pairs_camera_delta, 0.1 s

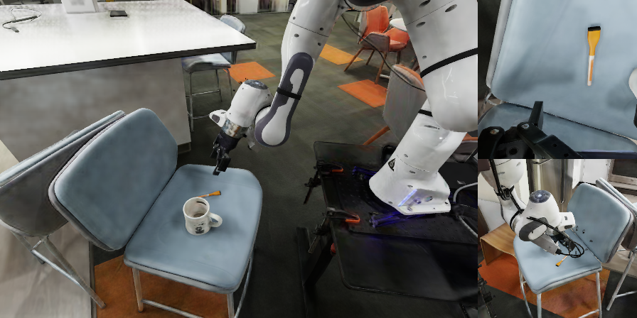R -94 26 866, -43 72 55, 18 67 -72, 88. Camera 750, 4 -74 -68

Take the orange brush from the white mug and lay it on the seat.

position x=+6 y=-3 z=-7 rotation rx=+0.3 ry=+0.2 rz=-0.8
